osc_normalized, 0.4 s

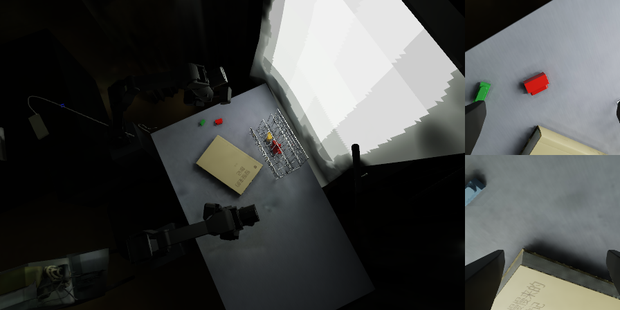R 315 -242 93, 16 25 -95, -85 52 0, 68. L 428 176 146, 24 -5 -97, 85 -47 24, 86. Camera 293 -323 1193, 11 24 -96, 91 -42 -1

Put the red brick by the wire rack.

[0.000, 0.000, 0.000, 0.000, 0.000, 0.000, -0.61, 0.026, -0.109, -0.262, -0.021, 0.256, 0.400, -1.00]
